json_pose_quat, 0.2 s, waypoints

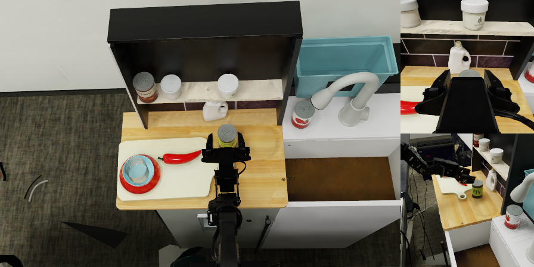R 337 6 91, 93 2 -36, 3 -100 1, 54. Camera -1 0 937, 39 7 -92, 1 -100 -7
{"arm": {"position": [0.337, 0.006, 0.091], "rotation": [0.002, -0.824, -0.015, -0.567], "gripper": 0.054}}

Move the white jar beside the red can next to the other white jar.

{"arm": {"position": [0.330, 0.019, 0.138], "rotation": [0.032, -0.813, -0.052, -0.579], "gripper": 0.055}}
